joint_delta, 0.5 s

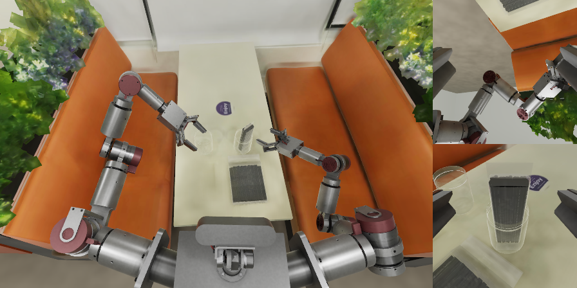R joints 125 -84 -68 -98 40 83 -35, 552 -174 271, 67 61 -43, 67 -74 0, 82. L joints -7 82 -63 -43 -89 110 -130, 421 112 410, -24 -66 -71, 94 -35 1, 81. Camera -129 32 1257, 54 2 -84, 2 -100 -1

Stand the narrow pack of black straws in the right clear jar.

done
